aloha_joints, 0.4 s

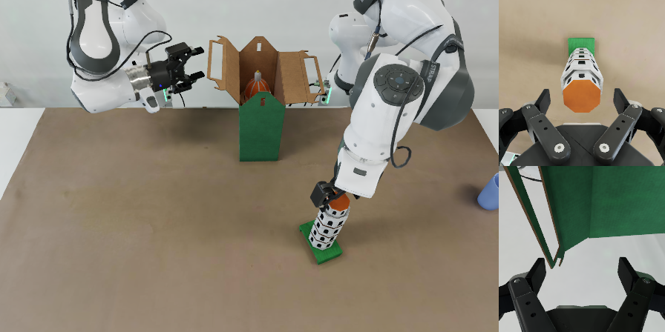R joints -2 -15 3 -148 67 71 -45, 247 -137 271, -53 85 -6, -1 -8 -100, 81. L joints -7 34 -24 -62 13 94 -46, 682 188 228, 0 -1 -100, 36 -93 1, 86. Camera 1045 -31 878, -58 3 -81, 2 100 2
[-0.114, 0.593, -0.422, -1.081, 0.222, 1.636, -0.794, 0.99, -0.027, -0.264, 0.046, -2.575, 1.171, 1.234, -0.777, 0.92]

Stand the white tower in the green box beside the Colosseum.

[-0.114, 0.593, -0.422, -1.081, 0.222, 1.636, -0.794, 0.99, -0.027, -0.285, 0.030, -2.573, 1.226, 1.186, -0.784, 0.91]
